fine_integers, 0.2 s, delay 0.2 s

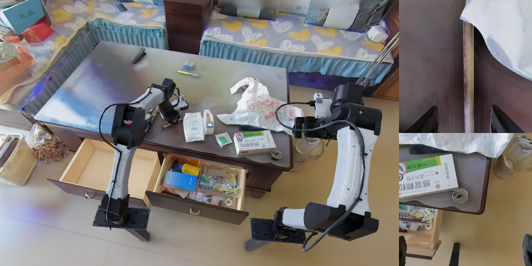R 269 -351 630, 47 0 -88, 3 -100 2, 98. L 492 172 347, 16 -19 -97, -79 -61 -1, 43. Camera -177 10 1217, 57 2 -82, 7 -100 3
26898,-35095,62952,30369,459,7563,9820,49216,17198,34704,27057,-13362,3475,4319

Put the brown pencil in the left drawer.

26894,-35091,62959,30370,461,7565,9820,48652,17411,32765,27056,-13318,2962,4204
